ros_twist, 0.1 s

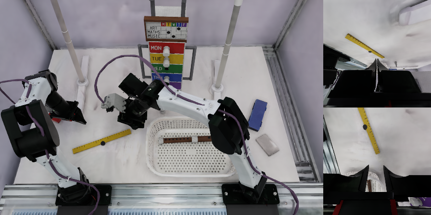R 257 124 112, 2 54 -84, 100 -1 2, 45. L 270 337 90, -5 -19 -98, 96 -27 0, 0. Camera -175 0 944, 51 2 -86, 0 -100 -2

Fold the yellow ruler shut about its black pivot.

right_twist: {linear: {x: 0.002, y: 0.038, z: -0.047}, angular: {x: 0.07, y: 0.06, z: 0.28}}
right_gripper: {position: 0.046}
left_twist: {linear: {x: 0.000, y: 0.000, z: 0.000}, angular: {x: 0.00, y: 0.00, z: 0.00}}
left_gripper: {position: 0.000}
